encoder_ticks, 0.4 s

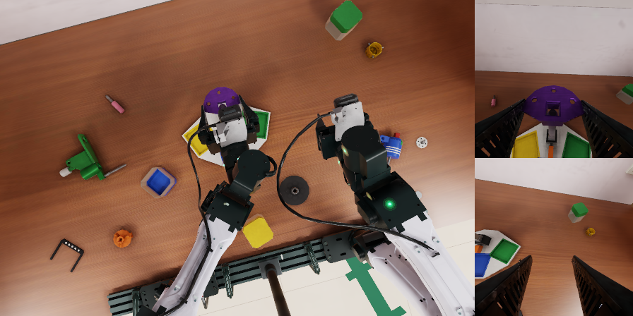R joints 13 64 45 -24 15 2, 328 -216 193, 76 -10 -65, 0 -99 15, 60. L joints -44 97 55 20 -43 -15, 406 14 212, 97 1 -25, 1 -100 1, 79. Camera 263 22 888, 4 -1 -100, -26 -97 0
2194,2773,2563,1771,2214,2075,60,1547,3147,2672,2280,1562,1879,79

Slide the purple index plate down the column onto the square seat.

2194,2773,2563,1771,2215,2075,60,1547,3155,2667,2286,1561,1879,69
